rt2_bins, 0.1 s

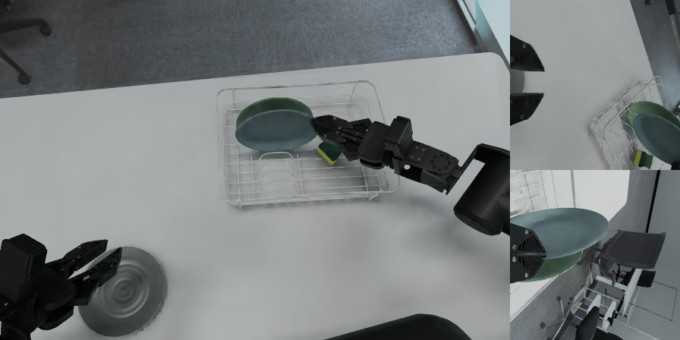R 522 -146 193, 66 69 -29, 75 -60 28, 2. L 313 285 191, 57 -41 -71, -58 -82 1, 28. Camera 153 44 819, 41 -6 -91, -15 -99 0

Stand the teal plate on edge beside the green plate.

0 128 128 126 128 128 128 255 128 128 128 128 128 128 188
